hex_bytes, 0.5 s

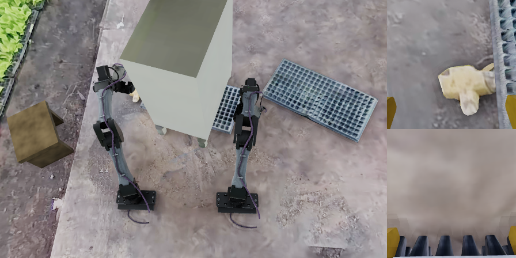R 103 1439 714, -20 98 7, -35 0 -94, 93. L -517 1315 858, 20 79 58, 94 1 -33, 93. Camera 1463, -10 91 40, 99 11 0

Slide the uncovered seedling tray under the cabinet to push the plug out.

7FC8008088008008000008038017F38277FD7F4000
